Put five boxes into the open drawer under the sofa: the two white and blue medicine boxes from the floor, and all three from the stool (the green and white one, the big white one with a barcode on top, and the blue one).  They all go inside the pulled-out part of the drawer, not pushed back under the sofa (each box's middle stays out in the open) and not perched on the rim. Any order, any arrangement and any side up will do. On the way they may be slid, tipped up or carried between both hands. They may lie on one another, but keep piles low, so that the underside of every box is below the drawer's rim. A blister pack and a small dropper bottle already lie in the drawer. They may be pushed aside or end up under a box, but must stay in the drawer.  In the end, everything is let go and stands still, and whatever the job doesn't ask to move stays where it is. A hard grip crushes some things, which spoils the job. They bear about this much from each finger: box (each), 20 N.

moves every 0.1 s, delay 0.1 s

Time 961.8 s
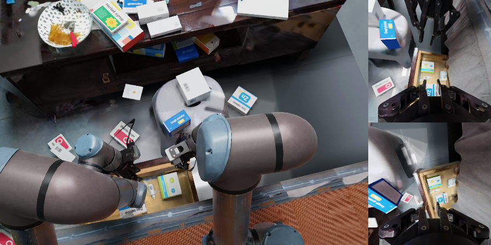C572 R490833322456589488500487401033 L459835307537592489529477407032

R550436543499513495500 L556439536
R539450533500510496500 L543452527
R539449533500510496500 L544451527499499500500
R540448534500510496500 L545450528
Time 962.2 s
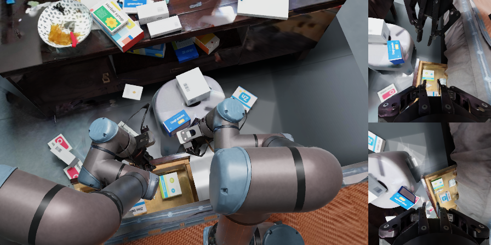C572 R501819332458590492489486402033 L472822315537592489529477407032

R544443538500511496500 L549445531
R548438542499513496500 L554441534
R538452532499510496500 L542453526
R527466522499507497500 L530467518
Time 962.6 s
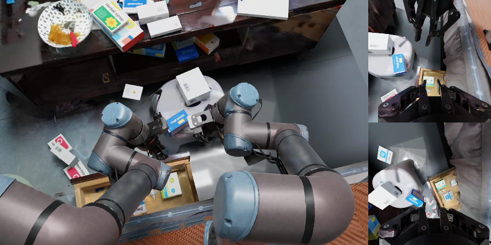C572 R510806340460592495480486403033 L483810322537592488530476407032

R516480512500504498500 L517481509
R509490506 L509490504
R505495502 L504495502
R504498501 L502497501
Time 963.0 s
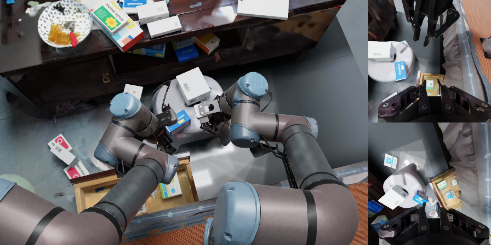C572 R515800344461592497476486404033 L488804325537592488530476408032

R502499500 L501498500
hold
hold
hold
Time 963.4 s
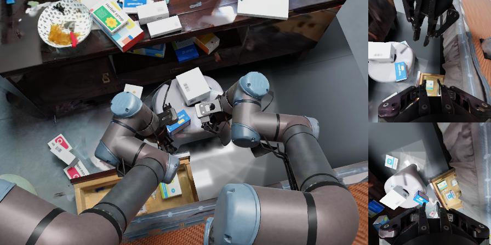C572 R516799345462592497475487404033 L489803325537592488530476408032

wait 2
R501502503
R503504514500501500500
R507509530500502499500
R513515551500504499500
R519524571500505498500
R526535589500507498500
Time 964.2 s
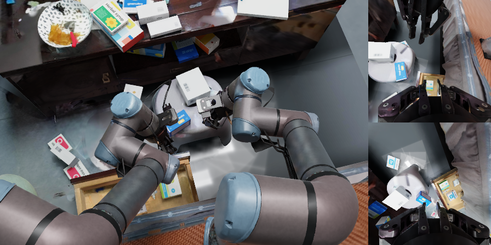C572 R518801351462593498474487404033 L489803325537592488530476408032

R532549604500508497500
R537564615500509497500
R530554590500507497500
R534568593501508497500
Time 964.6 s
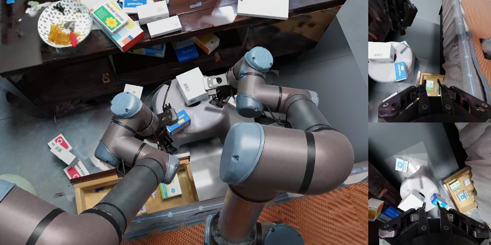C572 R525811374464593500468487406033 L489803325537592488530476407032

R538582595501508497500
R531569575501507497500
R536586580501508497500
R539602579500509497500
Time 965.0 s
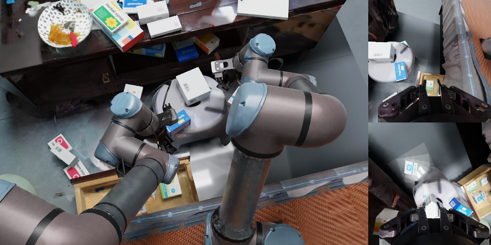C572 R534828395467594503461489408033 L489803325537592488530476408032

R532584562500507497500
R536601562500508497500
R537613558500508497500
R530592544500507498500
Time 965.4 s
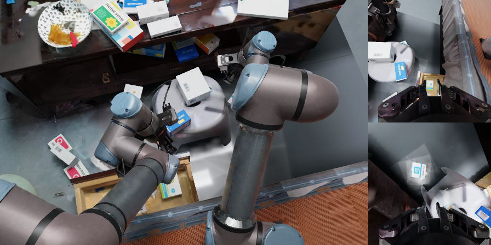C572 R542850412469595505455490411033 L489803325537592488530476408032

R532604540501507497500
R532610534501508497500
R533618529501508497500
R531619522501508497500
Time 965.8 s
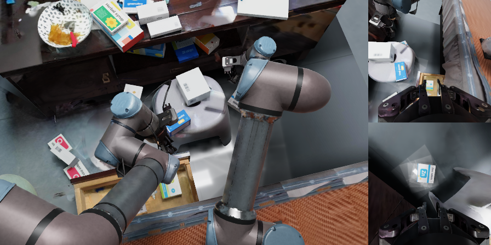C572 R550875423472596507450491414033 L489803325537592488530476408032

R527609514500507498500
R522592508500506498500
R516568504500504499500
R510545501500503499500
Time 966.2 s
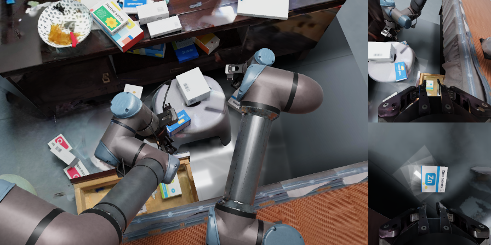C572 R557901427474596509444493417033 L489803325537592488530476408032

R506526500
R503514500
R502507500
R501504500
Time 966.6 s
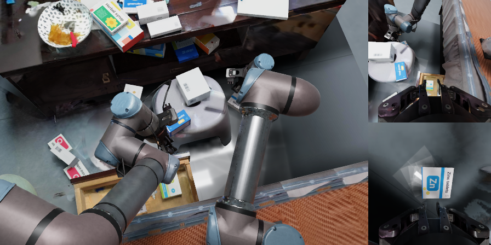C572 R559909427475596509443493418033 L489803325537592488530476408032

R501502500
hold
hold
hold
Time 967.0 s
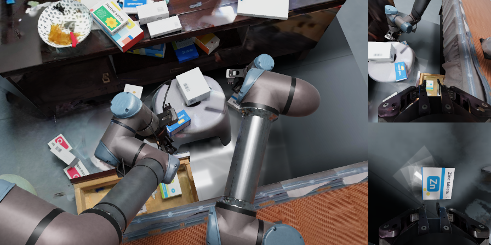C572 R559910427475596510443493418033 L489803325537592488530476408032

hold
R498504501 L504505501
R497508503498500500500 L507510502
R495513504497501500500 L510515502
R494517505496501501500 L513518502
R494515504497501501500 L511515502
R495516503 L511516502
